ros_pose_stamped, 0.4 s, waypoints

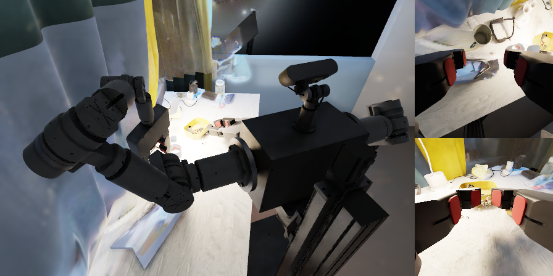R 622 51 90, 82 39 -42, 43 -90 -1, 6. L 324 421 221, 31 -2 -95, 60 -78 21, 106. Camera -431 449 981, 71 -25 -66, -33 -94 0
right_pose: {position: {x: 0.6223, y: 0.0514, z: 0.0897}, orientation: {x: -0.822, y: -0.183, z: -0.525, w: 0.122}}
right_gripper: {position: 0.0065}
left_pose: {position: {x: 0.3236, y: 0.4210, z: 0.2208}, orientation: {x: 0.931, y: 0.329, z: 0.143, w: 0.060}}
left_gripper: {position: 0.1060}

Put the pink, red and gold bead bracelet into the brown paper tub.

right_pose: {position: {x: 0.6718, y: 0.0900, z: 0.0856}, orientation: {x: -0.831, y: -0.273, z: -0.464, w: 0.139}}
right_gripper: {position: 0.0000}
